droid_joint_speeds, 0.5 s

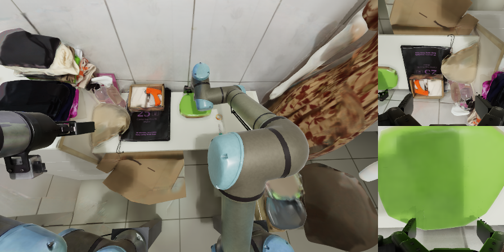R joints 96 -49 82 -144 -93 8, 773 -62 74, 35 -1 -94, 3 100 0, 87. L joints 73 -126 111 -105 -83 -15, 381 327 443, 50 -1 -87, 0 100 -2, 88. Camera 175 33 850, 44 -5 -90, -5 -100 3

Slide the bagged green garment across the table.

[-0.02, 0.11, -0.14, -0.01, 0.02, -0.05, 0.00, 0.00, 0.00, 0.00, 0.00, 0.00, 0.00, 0.00]
